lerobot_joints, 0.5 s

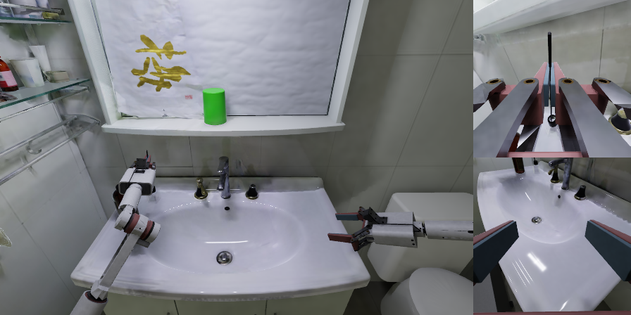R joints 165 -20 -164 -108 115 37 -35, 575 -266 145, 48 74 -47, 84 -54 3, 78. L joints -105 -94 119 -110 50 55 -31, 791 325 244, 98 18 -7, 17 -97 -19, 2. Torso joints 445. Base. Head 0 30. Camera 109 0 643, 87 2 -50, 1 -100 -1
{"right_j1.pos": 165.5, "right_j2.pos": -20.4, "right_j3.pos": -163.6, "right_j4.pos": -107.7, "right_j5.pos": 115.0, "right_j6.pos": 37.4, "right_j7.pos": -35.1, "right_grip.pos": 99, "left_j1.pos": -105.0, "left_j2.pos": -94.2, "left_j3.pos": 118.7, "left_j4.pos": -109.8, "left_j5.pos": 49.8, "left_j6.pos": 55.3, "left_j7.pos": -30.9, "left_grip.pos": 2, "t1.pos": 445.0, "forward.pos": 0.0, "left.pos": 0.0, "turn_left.pos": 0.0, "pan.pos": 0.0, "tilt.pos": 29.9}

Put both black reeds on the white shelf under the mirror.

{"right_j1.pos": 165.5, "right_j2.pos": -20.4, "right_j3.pos": -163.6, "right_j4.pos": -107.7, "right_j5.pos": 115.0, "right_j6.pos": 37.4, "right_j7.pos": -35.1, "right_grip.pos": 99, "left_j1.pos": -103.6, "left_j2.pos": -93.6, "left_j3.pos": 121.4, "left_j4.pos": -111.4, "left_j5.pos": 55.0, "left_j6.pos": 54.5, "left_j7.pos": -32.9, "left_grip.pos": 0, "t1.pos": 445.0, "forward.pos": -0.1, "left.pos": 0.0, "turn_left.pos": 0.0, "pan.pos": 0.0, "tilt.pos": 29.8}
